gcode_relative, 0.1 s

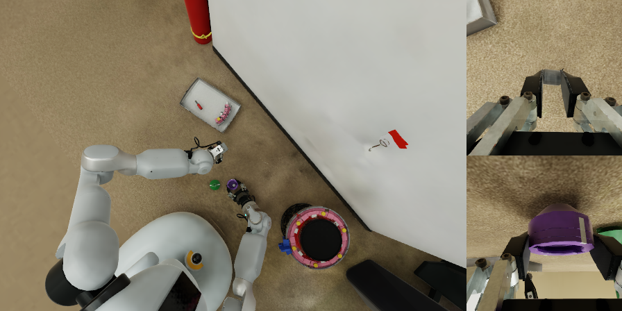R 328 112 24, 4 71 -70, -100 6 0, 58. L 393 277 69, 29 1 -96, -8 -100 -3, 22. Camera 382 164 1267, 4 5 -100, 76 -65 0

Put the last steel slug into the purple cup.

T1 G91 G1 X0.0 Y0.0 Z0.0 A0.0 B0.0 C0.0 S45.1
T2 G91 G1 X-3.0 Y-5.7 Z0.4 A-0.1 B0.1 C-1.4 S0.0
